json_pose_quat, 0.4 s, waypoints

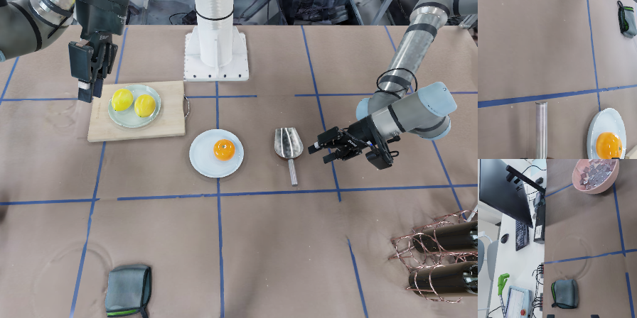R 525 -232 427, 60 -34 -72, -77 0 -64, 38. L 544 282 154, 7 -67 -74, -8 -74 66, 77. Camera 853 4 825, -42 7 -91, 6 100 5
{"right": {"position": [0.525, -0.232, 0.427], "rotation": [0.122, -0.611, 0.698, -0.353], "gripper": 0.038}, "left": {"position": [0.544, 0.282, 0.154], "rotation": [0.357, 0.932, -0.026, 0.047], "gripper": 0.077}}

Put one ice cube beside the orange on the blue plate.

{"right": {"position": [0.533, -0.269, 0.452], "rotation": [0.114, -0.554, 0.740, -0.364]}, "left": {"position": [0.543, 0.292, 0.180], "gripper": 0.088}}
